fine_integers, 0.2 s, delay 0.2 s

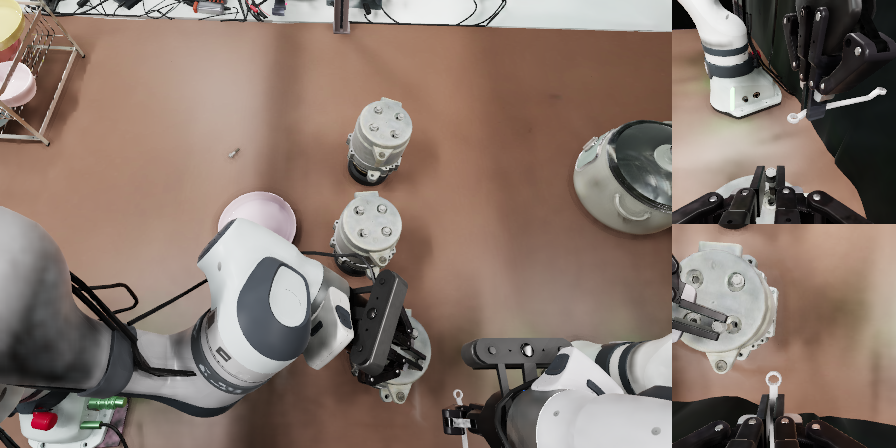R -53 -173 250, 1 13 -99, 2 -99 -13, 7. L 18 -110 235, -35 -75 -56, -93 36 9, 13. Camera -2 20 838, 37 -1 -93, 2 -100 2
-5322,-17341,25016,-30069,-295,-195,746,1772,-11007,23490,12960,-18066,5818,1322

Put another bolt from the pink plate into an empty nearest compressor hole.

-5323,-17354,25017,-30067,-300,-191,0,1982,-11037,23105,12965,-18052,5839,36
